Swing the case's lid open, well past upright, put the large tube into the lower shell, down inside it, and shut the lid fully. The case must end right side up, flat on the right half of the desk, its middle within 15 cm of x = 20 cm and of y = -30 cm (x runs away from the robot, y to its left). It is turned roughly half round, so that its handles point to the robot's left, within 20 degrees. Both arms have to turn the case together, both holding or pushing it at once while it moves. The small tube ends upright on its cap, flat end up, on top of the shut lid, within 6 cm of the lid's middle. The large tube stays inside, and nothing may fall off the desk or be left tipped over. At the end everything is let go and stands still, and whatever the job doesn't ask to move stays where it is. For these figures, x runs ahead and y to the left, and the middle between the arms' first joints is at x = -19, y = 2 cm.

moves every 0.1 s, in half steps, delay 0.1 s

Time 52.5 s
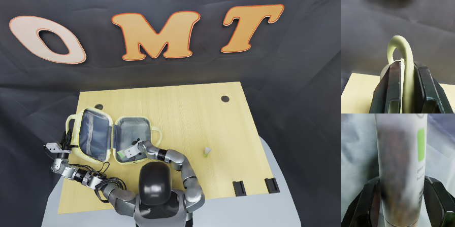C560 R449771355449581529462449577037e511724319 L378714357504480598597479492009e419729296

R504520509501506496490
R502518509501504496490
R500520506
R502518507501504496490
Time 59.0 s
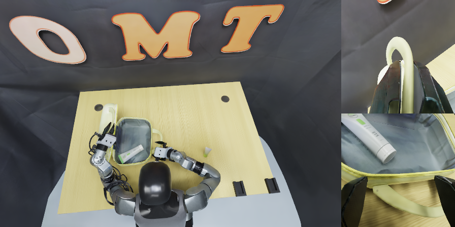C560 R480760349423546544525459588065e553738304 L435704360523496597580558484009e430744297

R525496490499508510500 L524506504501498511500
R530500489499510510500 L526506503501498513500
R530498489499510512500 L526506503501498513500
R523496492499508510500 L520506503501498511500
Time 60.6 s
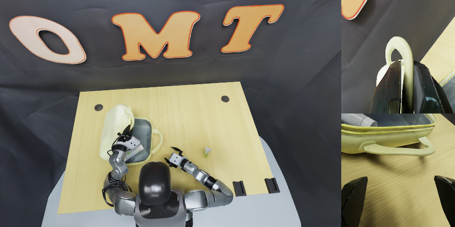C560 R500764345430534563554467578065e565738283 L455713361525506597557580481009e430745296

R531506485498512508500 L515512504501494513500
R531504485500512508500 L515512504501494513500
R524502488500510506500 L511508505501494511500
R527504491499510504500 L511508505503494511500e514504510
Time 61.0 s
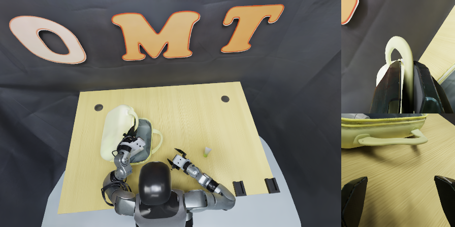C560 R505766343434532568561470574065e566737278 L459717361524509597550584480009e430744297

R530506489498512506500 L511510505503492511500e516506510
R534510488498514506500 L513512506503492511500
R532508488498514506500 L515512506503492513500
R528506489498512506500 L511508507502492509500
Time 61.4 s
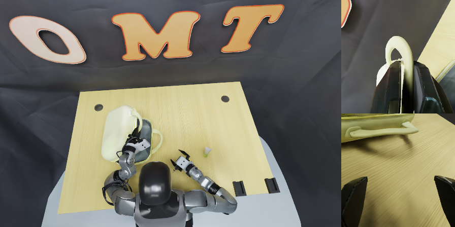C560 R510767342438530573567472569065e567736274 L463720362522511597543588480009e431745298

R528506489498512506500 L509510506502494509500
R530508487498514506500 L511512505503494511500
R533508486497514505500 L513514506503494513500
R533508486497516505500 L513514506503492511500e523512506
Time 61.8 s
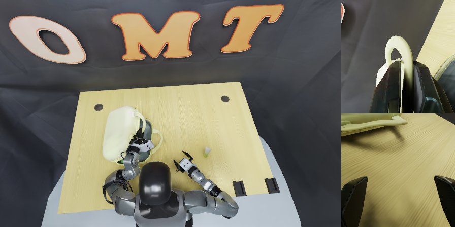C560 R515768341444529578573474563065e568735270 L467724362521513597536591480009e432744300

R528504489498512506500 L509510506502494509500e522516504
R528506489498514508500 L507510506504494509500
R530506487498516508500 L509512506505494514500
R533508486496518509500 L511516505505494514500
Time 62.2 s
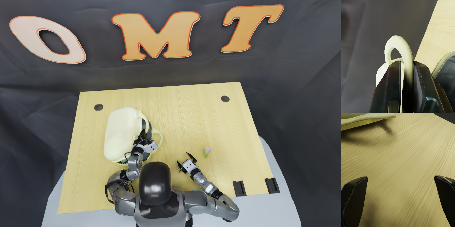C560 R521769340450527582579476556065e568735267 L470728362520515597530593479009e435746300

R535508486496516507500 L511516507505494514500
R528506487496514507500 L507510506504494509500
R528506487498514508500 L507510506504494509500
R530508487498516508500 L509512506504494509500
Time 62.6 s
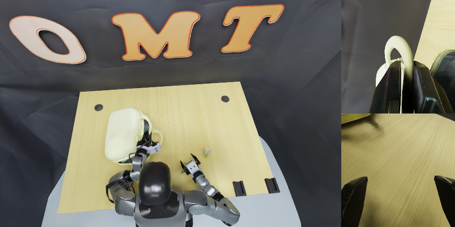C560 R526770338457526586585479549065e567734263 L474733362518517597522595479009e437747300

R535510486498518508500 L511516507503494511500
R535508485498518508500 L511516507505494512500
R529506485496514507500 L505510505506494510500
R531506485496516507500 L505510505506496510500
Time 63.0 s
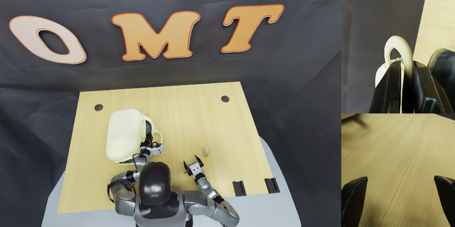C560 R531770337464524590590482540065e566734260 L476737362516519597515597479009e438748300

R533508486498516508500 L507512506505496512500
R535510485498518508500 L509516506505496512500
R535510485498518508500 L509518506505496512500
R531508485496516507500 L507512506504496509500
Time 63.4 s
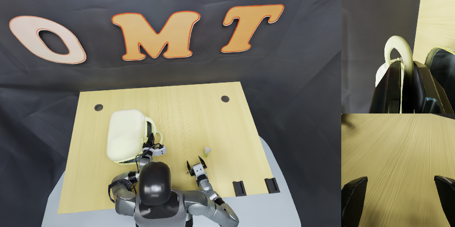C560 R537771337472521594594486531065e565734258 L479742362515520597507597479009e440749300

R531508485496516507500 L507512506503496511500
R533508484496518507500 L507514504505496512500e519514493
R537510485498518508500 L509518504505496512500e519514493
R537510485498518508500 L509518506505496512500
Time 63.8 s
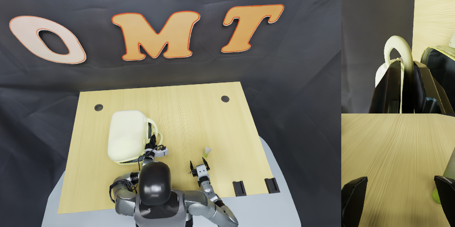C560 R542771336481520596597490522065e564735256 L480747362513522597500598478009e441750299

R531510485498516508500 L506510508506496510500
R531510483498516508500 L505510505506496510500
R535510485498518508500e498494491 L505512505505496512500
R539510486498520508500e498494491 L505516505505496512500
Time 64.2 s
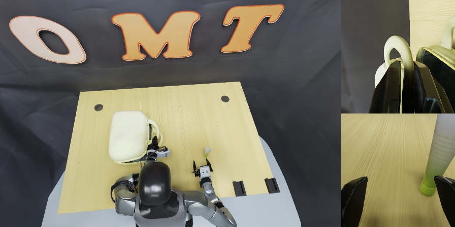C560 R547772335489518598599494512065e563736255 L482752363511523597492597478010e443752298

R535510485496518507500 L503516505505496512500
R529510483496516507500 L503512505504496509500
R527510484497514505500 L503510505504498509500
R524510486497512505500 L503508505504498509500
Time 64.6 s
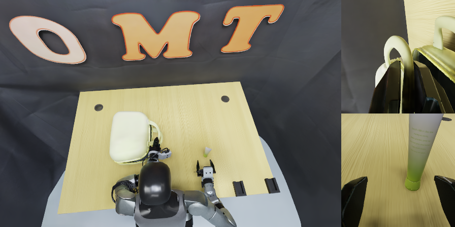C560 R552773335498517599600497502065e563736254 L483756363509524597485596477010e444753297

R523508485497510503500 L503508505504498507500
R521508485497510503500 L503508505504496507500
R514508485497508503500 L501502504505496503500
R510508486497504503500 L501500504505498503500
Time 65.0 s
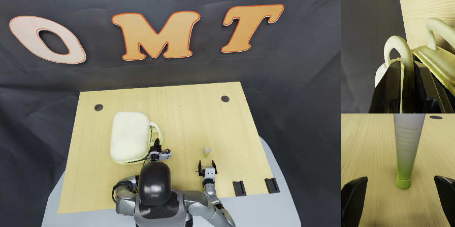C560 R556773334504516599600500496065e562736254 L484760363508525596479595477010e445753297

R506506487 L501500504503498503500
R506506487 L503502505503498505500
R503506488 L501502504
R503506488 L503500505503498503500
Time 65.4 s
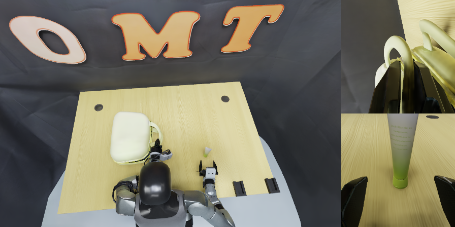C560 R557773334505516599600500494065e562737253 L484762363508525596476594477010e446754297

R500504492 L503498505503498503500
R500502494 L501500504
L501498504503498503500
L503498505
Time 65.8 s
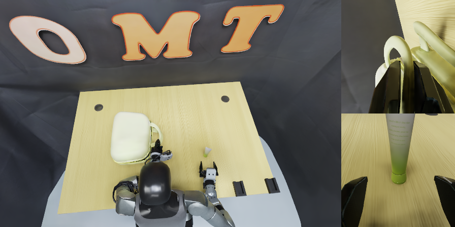C560 R557774333506518598600501494065e562736253 L484764363507526596474594477010e446754296

L503498505
L503496505504498501500
L501498502
L501498502503498503500
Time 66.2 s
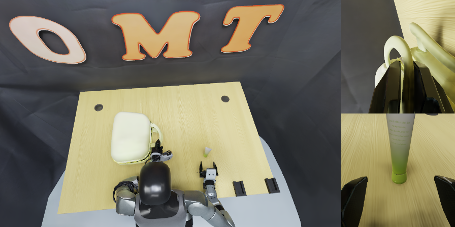C560 R557774333506518598600501494065e562736253 L484765363506526596472593477010e447754296

L503498505
L503500505503498503500
L503500505
L501500502
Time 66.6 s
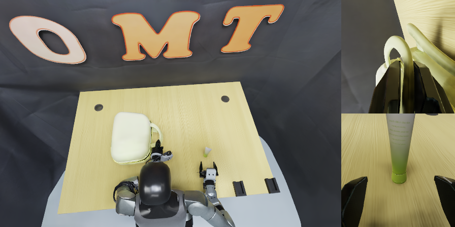C560 R557774333506518598600501494065e562736252 L484766363506525597471593478010e447754296

hold
hold
hold
hold
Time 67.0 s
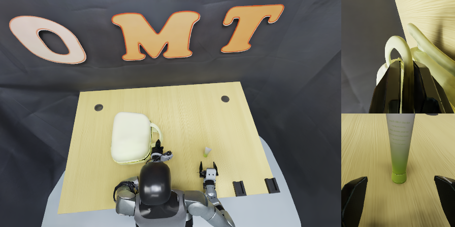C560 R557774333506518598600501494065e562736253 L484766363506524597470593479009e447754296

hold
hold
hold
hold
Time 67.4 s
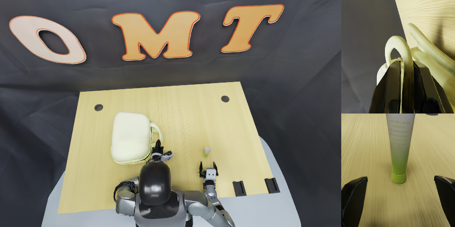C560 R557774333506518598600501494065e562736253 L484766363505524597470593479009e448755296

R501502511 L500498500499500502521
R501504521 L500500500499500502521
R503510528 L502494494502502501513
R505514528 L499492487502504499500
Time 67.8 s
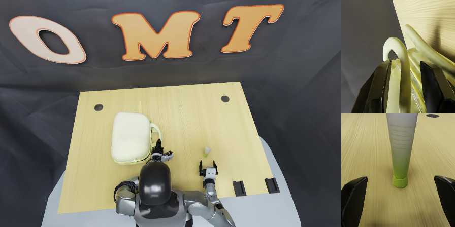C560 R557774335505516599600501495065e562737254 L484766363505526597469592477028e448755296

R505516526 L500492484
R504514526 L497490479501506498500
R504512524 L496488476501506498500
R504512524 L498488475501508498500
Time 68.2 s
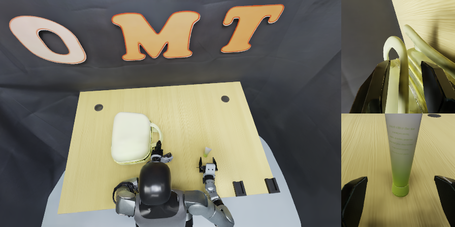C560 R557775340505517598600501495065e562739258 L484766360508526596470592477029e446755295

R503510521 L500488477501506498500
R503510519 L499488479502506499500
R504510518 L499488481502506499500
R502508515 L498492485
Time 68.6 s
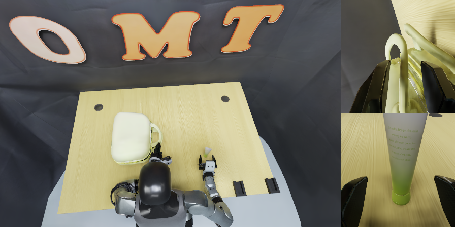C560 R557776344505517598600501495065e562741261 L484765356512527596469593478029e443755293

R503508511 L497492487501504498500
R502506509 L497492489
R501504511 L495492488501504498500
R501504511 L497494489
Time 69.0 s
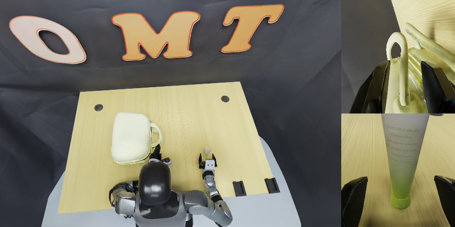C560 R557777346505518598600500495065e561742262 L484764354515527595469593478029e441754292

R502504509 L497494489
R502504509 L499494489501502498500e490492506
R502504509 L496494491e488490507
R502504509 L496494493501502498500
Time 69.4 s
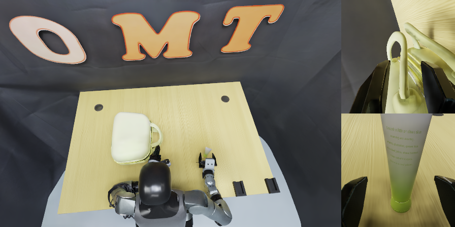C560 R557777347505518598600500495065e561742263 L484763352516527595470593479029e439754292

R502504509 L496496491
R500502508 L496494493501504498500
R500502508 L496494493
R502502509 L496496493
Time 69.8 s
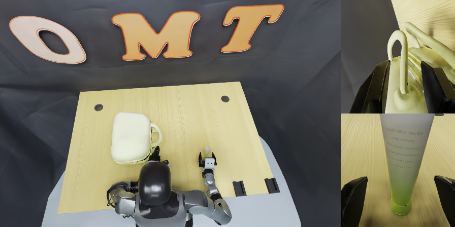C560 R557777348505518598600500495065e561743264 L483763350518527595470593479029e438753292

R502502509 L498498491
R502504509 L496496491500502500500
R502502509 L494494490
R500502506 L496496493
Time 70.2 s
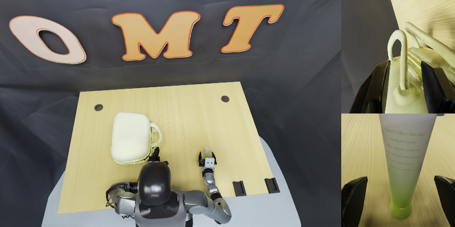C560 R558778349505518598600500495065e561743265 L483763349519528594470593479029e437753292

R501502504 L499496498
R501502504 L498496499
R501500504
R501500504 L498496499
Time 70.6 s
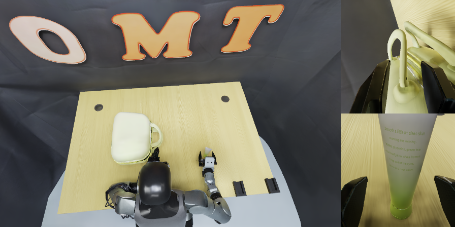C560 R558778349505518598600500495065e561743265 L483762348519528594470593479029e436753292

hold
hold
hold
hold
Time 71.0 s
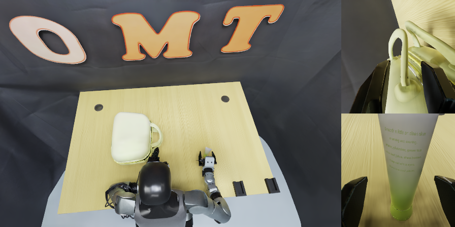C560 R558778350505518598600501494065e561743265 L483762348519528594470593479029e436753292

R500500500501500498460
R500498500501500498460
R500498500500500500462
R500498500500500500481
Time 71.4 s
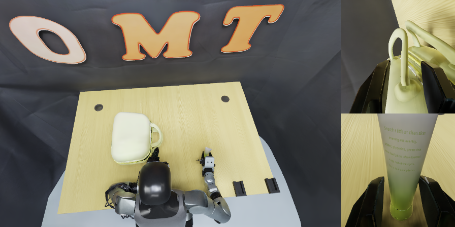C560 R558778350506518598600501494029e561743266 L483762348519527594470593479029e436753292

R500498500500500500487
R498498499501500498487
R500498500500500500487
R493474502500490500490
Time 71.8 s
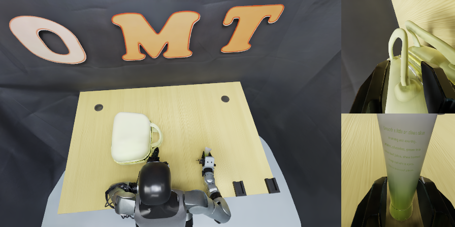C560 R557778350505519598600501494026e561743266 L483762348519527594470593479029e436753292

R486450505499482502490
R459428516501474504490
R432420523500470506490
R422434527501472504490
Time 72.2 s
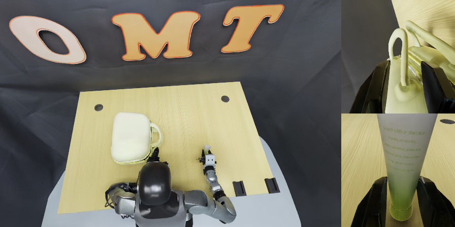C560 R554769351494519598600500506026e565738266 L483762348519527594470593479029e436753292

R422450527501478504490
R427462526499482502490
R428466522498482499490
R428466520498482499490
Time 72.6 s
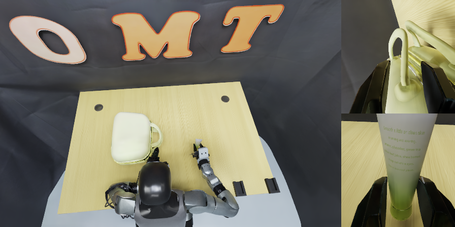C560 R540760357479518596598502521026e568735272 L483762348519527594470593479029e436753292

R428468520498482499490
R428468520498482499490
R429468518498482499490
R431470519498482499490
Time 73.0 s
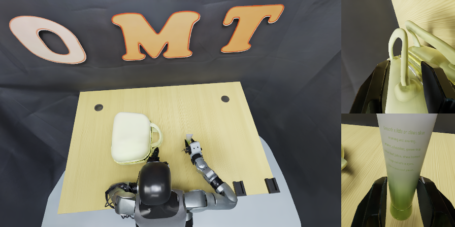C560 R526753361468518593595502533026e567735280 L483762348519527594470593479029e436753292

R429470518498484499490
R427470518498484501490
R426472515498484501490
R427472516498484499490
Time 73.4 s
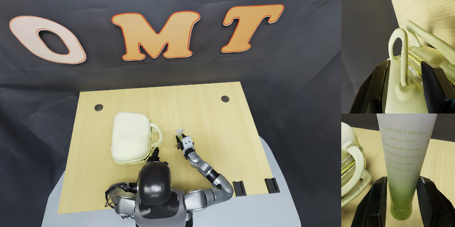C560 R513747365457518589590502543026e565736290 L483762348519527594470593479029e436753292

R427474516498484499490
R429476518496486499490
R429476516496488499490
R427476516498488499490
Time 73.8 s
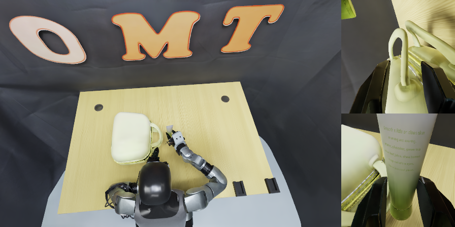C560 R499741367448518583585502553026e559736300 L483762348519527594470593479029e436753292

R427476516499488498490
R425476517501490498490
R425478517501490498490
R426480515500492500490
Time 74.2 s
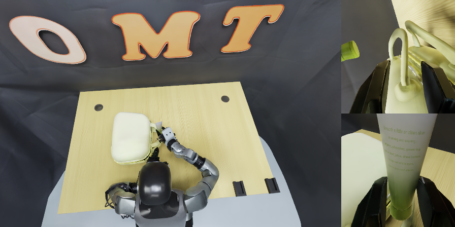C560 R485737369441518579580502560026e550735309 L483762348519527594470593479029e436753292

R426484515500492500490
R422488514500492500490e441480536
R423490517502494499490
R419488516502494499490
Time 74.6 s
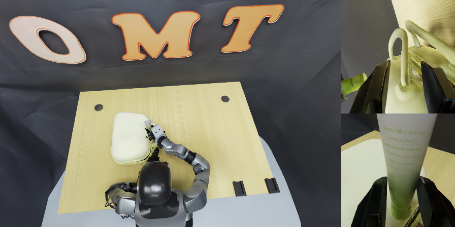C560 R471735371436520574576503565026e539733316 L483762348519527594470593479029e436753292

R418490513502494501490
R424488515
R451488512
R458488512504498499490
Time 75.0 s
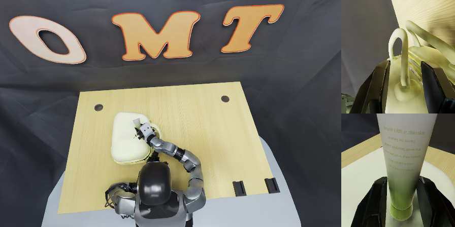C560 R457736372433521572574504568026e528731319 L483762348519527594470593479029e436753292

R456486509506496500490
R450486508506496502490
R463488507
R478494506
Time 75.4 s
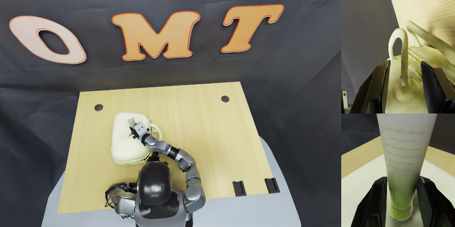C560 R450736373432521571573504568026e522729319 L483762348519527594470593479029e436753292

R484498504506498502490
R485500502506496502490
R487496501
R490494499
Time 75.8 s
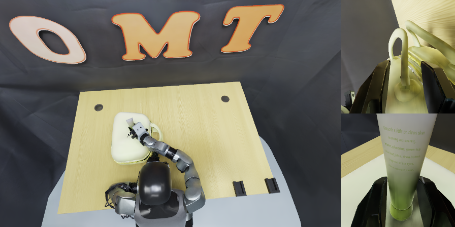C560 R448739374432521571573503569026e520729319 L483762348519527594470593479029e436753292

R490494497
R490498497
R490502497
R490506497
